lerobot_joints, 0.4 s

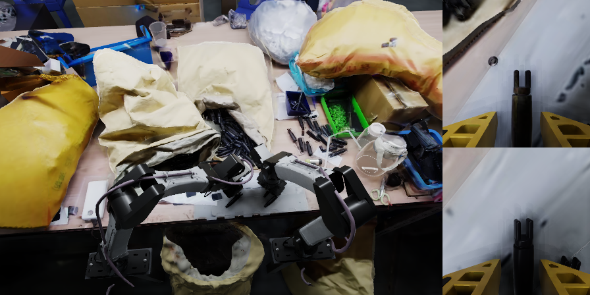R joints 25 87 42 -43 12 71, 227 -241 23, 13 -16 -98, -72 -69 2, 28. L joints -59 119 75 -18 -2 -3, 254 -100 19, 28 -39 -88, -82 -57 -1, 32. Camera -130 -25 922, 52 -4 -85, -8 -100 0
{"right_j1.pos": 24.8, "right_j2.pos": 86.7, "right_j3.pos": 42.3, "right_j4.pos": -42.8, "right_j5.pos": 12.3, "right_j6.pos": 70.9, "right_grip.pos": 29, "left_j1.pos": -59.2, "left_j2.pos": 119.0, "left_j3.pos": 75.4, "left_j4.pos": -17.9, "left_j5.pos": -1.8, "left_j6.pos": -3.3, "left_grip.pos": 34}

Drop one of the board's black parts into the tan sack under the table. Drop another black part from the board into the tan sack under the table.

{"right_j1.pos": 23.7, "right_j2.pos": 86.7, "right_j3.pos": 42.3, "right_j4.pos": -42.8, "right_j5.pos": 11.5, "right_j6.pos": 69.3, "right_grip.pos": 28, "left_j1.pos": -59.2, "left_j2.pos": 119.0, "left_j3.pos": 75.4, "left_j4.pos": -17.9, "left_j5.pos": -1.6, "left_j6.pos": -3.2, "left_grip.pos": 35}
